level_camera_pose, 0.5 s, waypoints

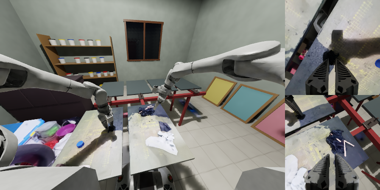R 117 477 592, -30 95 13, 33 -3 94, 23. L -280 575 450, -3 100 3, -71 0 -70, 26. Base. Camera 591, 0 50 87, 100 0 0
R529619398470595513533497594023 L430644362497600503429500430026 B500500500

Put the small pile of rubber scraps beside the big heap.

R535613406459589521545499589024 L429641363497600503429500430022
